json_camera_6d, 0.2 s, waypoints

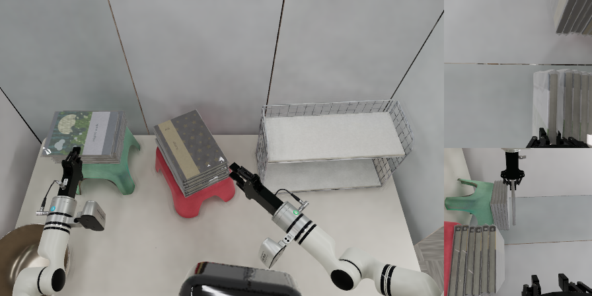R 34 60 864, -71 -60 38, 1 -55 -84, 33. L -379 14 945, 0 -83 55, -1 55 83, 12. Camera 1048, 0 -54 -84
{"right": {"position": [0.034, 0.060, 0.864], "rotation": [-0.707, 0.589, -0.391, 0.008, -0.546, -0.838], "gripper": 0.033}, "left": {"position": [-0.379, 0.014, 0.945], "rotation": [1.000, 0.001, 0.009, -0.009, 0.552, 0.834], "gripper": 0.012}}

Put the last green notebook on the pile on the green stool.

{"right": {"position": [0.034, 0.060, 0.864], "rotation": [-0.707, 0.590, -0.391, 0.007, -0.546, -0.837], "gripper": 0.034}, "left": {"position": [-0.379, 0.018, 0.949], "rotation": [1.000, 0.002, 0.008, -0.007, 0.555, 0.832], "gripper": 0.000}}
